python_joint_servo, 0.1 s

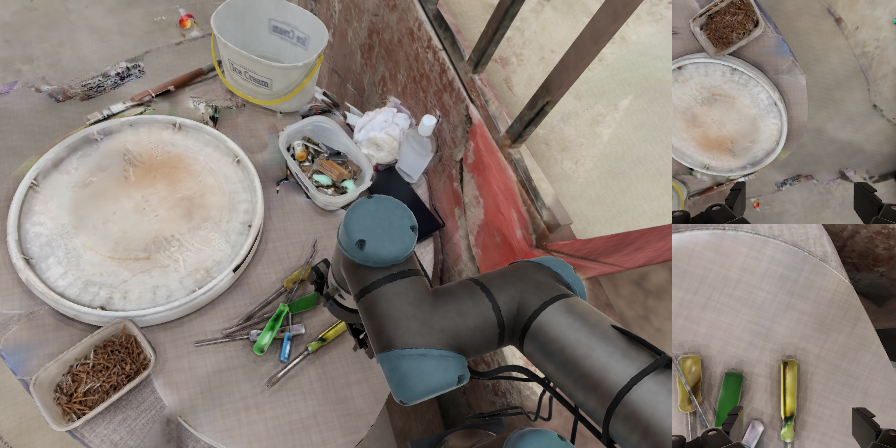R joints 95 -110 145 -125 -91 -109, 265 -147 75, 0 -1 -100, -91 -41 0, 88. L joints 72 -126 112 -103 -82 -16, 375 357 411, 47 0 -88, 0 100 0, 87. Camera 78 -2 759, 45 -23 -86, -25 -96 13
right.servo_j([1.658, -1.922, 2.526, -2.180, -1.584, -1.902])
right.gripper.move(0.088)
left.servo_j([1.250, -2.204, 1.963, -1.799, -1.423, -0.283])
left.gripper.move(0.087)

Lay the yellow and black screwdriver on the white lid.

right.servo_j([1.654, -1.872, 2.552, -2.258, -1.578, -1.906])
right.gripper.move(0.048)
